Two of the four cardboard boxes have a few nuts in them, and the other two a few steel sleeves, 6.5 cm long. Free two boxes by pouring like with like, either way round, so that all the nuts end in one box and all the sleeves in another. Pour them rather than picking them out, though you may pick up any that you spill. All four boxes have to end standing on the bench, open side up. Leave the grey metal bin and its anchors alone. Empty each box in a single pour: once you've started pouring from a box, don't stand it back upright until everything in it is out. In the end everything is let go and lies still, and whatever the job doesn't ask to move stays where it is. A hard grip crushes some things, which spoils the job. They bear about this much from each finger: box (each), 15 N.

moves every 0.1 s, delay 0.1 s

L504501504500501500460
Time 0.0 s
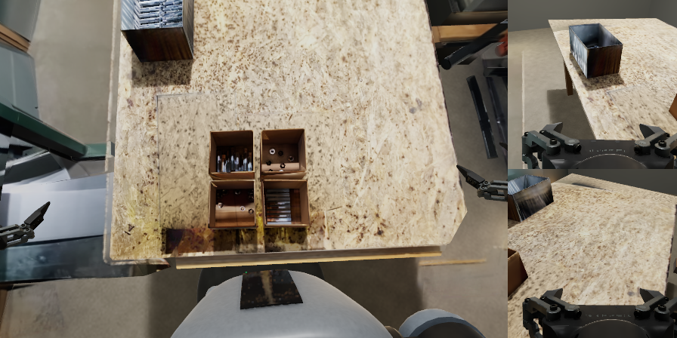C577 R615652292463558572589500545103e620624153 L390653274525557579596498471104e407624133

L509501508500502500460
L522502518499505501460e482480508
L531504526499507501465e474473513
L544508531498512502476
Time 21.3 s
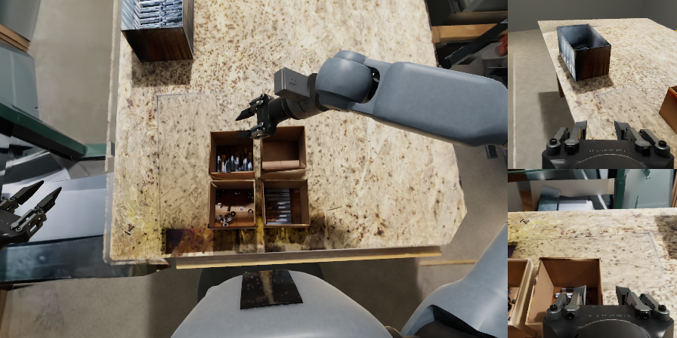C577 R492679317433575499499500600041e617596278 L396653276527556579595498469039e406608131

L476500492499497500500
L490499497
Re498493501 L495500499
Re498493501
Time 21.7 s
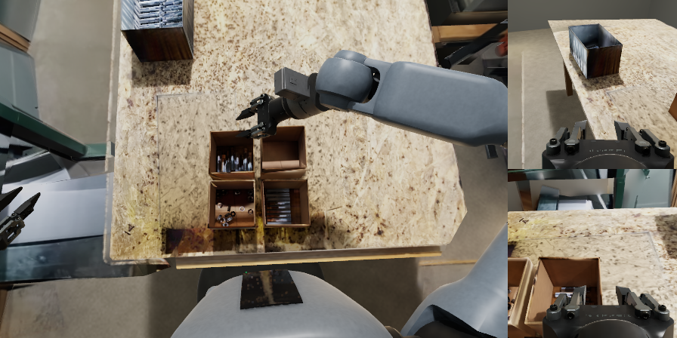C577 R492679317433574499499500600041e617595278 L390653274525556579596498471039e406605130

hold
hold
hold
hold
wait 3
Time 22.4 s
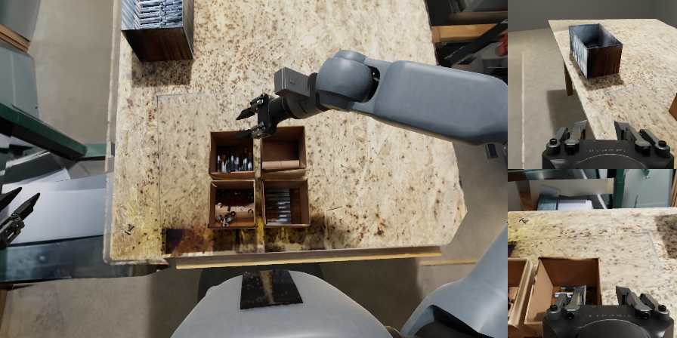C577 R492679317433575499499500600041e617594279 L390653273525556579596498471039e406604130

hold
R498503500
R496506500
R491515500499499500500
R488522500499498500500
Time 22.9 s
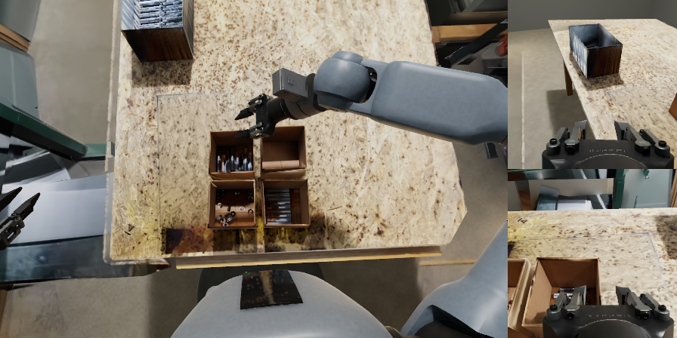C577 R490681317433574499499500600041e614595281 L390654273525556579596498471039e406604130

R485530500
R483534500500499499500e478511517
R484531498e480510514
R488525499
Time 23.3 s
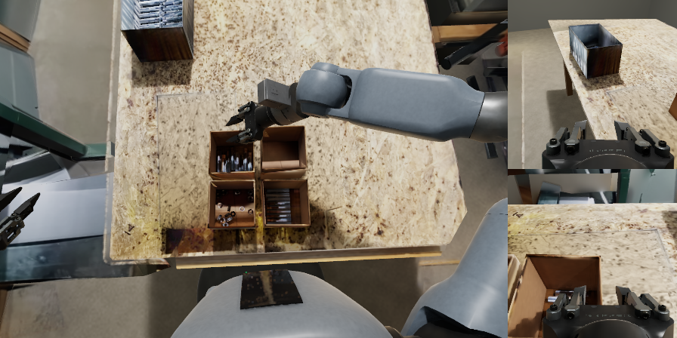C577 R483693317434575498496500600041e608599286 L390654273525556579596498471039e406604130

R493517500
R495513500
R497507500
R498505499
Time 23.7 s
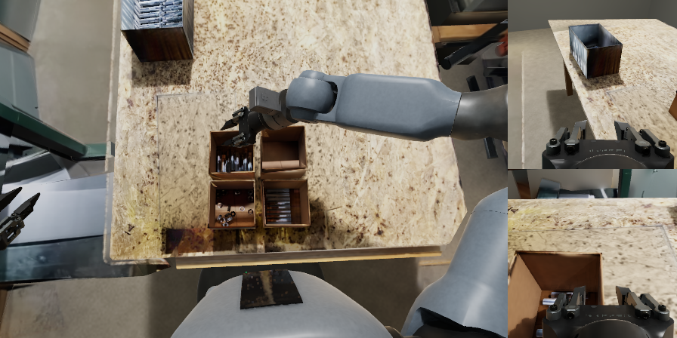C577 R481698317434575498497500600041e604602288 L390654273525556579596498471039e406604130

R499503500
hold
hold
hold
